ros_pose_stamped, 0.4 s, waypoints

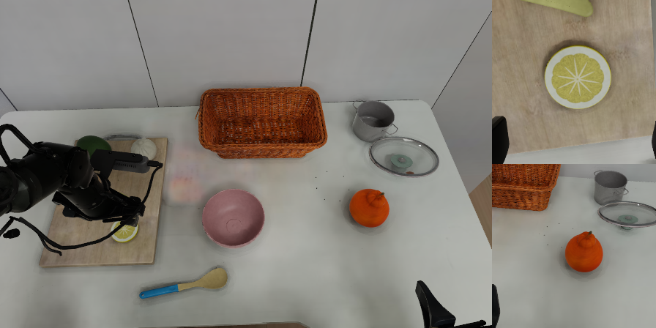R 115 -300 279, 89 3 -45, 5 -100 4, 100. L 325 237 105, 9 -1 -100, -20 -98 0, 84. Camera 11 -11 750, 55 -3 -84, -5 -100 0
right_pose: {position: {x: 0.1147, y: -0.3001, z: 0.2790}, orientation: {x: 0.852, y: 0.031, z: 0.522, w: 0.003}}
right_gripper: {position: 0.0998}
left_pose: {position: {x: 0.3246, y: 0.2372, z: 0.1045}, orientation: {x: 0.994, y: -0.100, z: 0.044, w: 0.002}}
left_gripper: {position: 0.0838}

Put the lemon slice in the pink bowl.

left_pose: {position: {x: 0.3353, y: 0.2356, z: 0.0306}, orientation: {x: 0.994, y: -0.098, z: 0.043, w: 0.002}}
left_gripper: {position: 0.0837}
